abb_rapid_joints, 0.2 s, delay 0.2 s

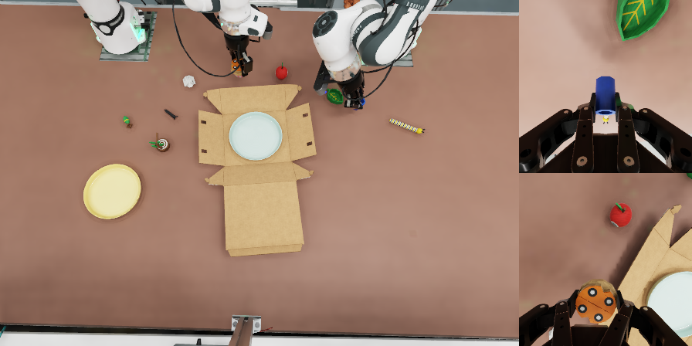R joints 39 12 30 -136 -15 147 -41, 182 -51 101, 4 1 -100, 85 53 4, 63. L joints -33 3 -11 -151 36 129 36, 299 358 77, 9 52 -85, -94 32 10, 27. Camera 838 29 927, -32 -1 -95, -2 100 0
T_ROB_R: MoveAbsJ [38.5,11.8,30.1,-136.1,-15.0,146.5,-41.5], vmax, fine, tool0;
T_ROB_R: g_MoveTo 62.7;
T_ROB_L: MoveAbsJ [-32.8,3.3,-10.5,-150.9,35.6,129.0,36.5], vmax, fine, tool0;
T_ROB_L: g_MoveTo 26.5;

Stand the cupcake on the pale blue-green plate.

T_ROB_R: MoveAbsJ [35.6,18.5,27.5,-125.3,-14.4,140.9,-47.5], vmax, fine, tool0;
T_ROB_R: g_MoveTo 48.9;
T_ROB_L: MoveAbsJ [-34.0,-3.3,-12.7,-154.3,17.2,131.1,56.8], vmax, fine, tool0;
T_ROB_L: g_MoveTo 13.6;
